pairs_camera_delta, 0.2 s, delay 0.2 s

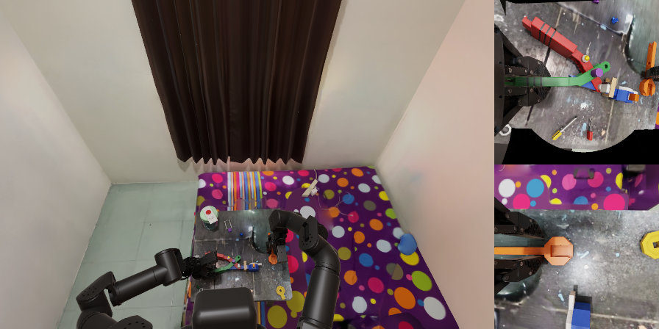R 134 461 1339, -2 65 76, -100 6 -8, 32. L -159 536 1255, 46 44 77, 30 74 -61, 16. Camera 1335, 2 -65 -76

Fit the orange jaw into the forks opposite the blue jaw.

R: position x=+0 y=+2 z=+4 rotation rx=+0.0 ry=+0.0 rz=+0.0 grip=-32 | L: position x=+0 y=+0 z=+0 rotation rx=-0.1 ry=+0.0 rz=+0.0 grip=-16
